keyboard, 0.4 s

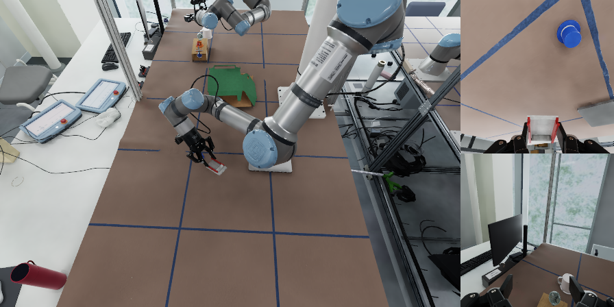R -223 687 1525, -39 26 88, 91 -4 41, 87. L -97 905 599, 55 71 -45, 63 0 78, 48. Camera 1013, 0 82 58, 100 1 0

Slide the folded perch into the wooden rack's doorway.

R> x1 L> d1 x40
